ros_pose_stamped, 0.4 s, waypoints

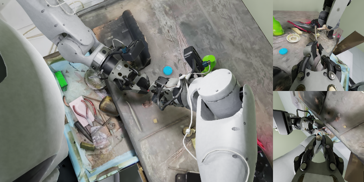R 335 -34 193, -30 55 -78, 28 -73 -63, 19. L 324 -6 131, 46 -87 -20, -79 -50 36, 2. Camera 174 -215 941, 15 26 -95, 87 -50 0
right_pose: {position: {x: 0.3353, y: -0.0341, z: 0.1928}, orientation: {x: -0.924, y: -0.187, z: 0.100, w: 0.318}}
right_gripper: {position: 0.0195}
left_pose: {position: {x: 0.3243, y: -0.0055, z: 0.1310}, orientation: {x: 0.725, y: -0.269, z: 0.471, w: 0.424}}
left_gripper: {position: 0.0022}

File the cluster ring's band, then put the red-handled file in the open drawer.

right_gripper: {position: 0.0000}
left_pose: {position: {x: 0.3418, y: -0.0088, z: 0.1593}, orientation: {x: 0.721, y: -0.268, z: 0.477, w: 0.426}}
left_gripper: {position: 0.0000}
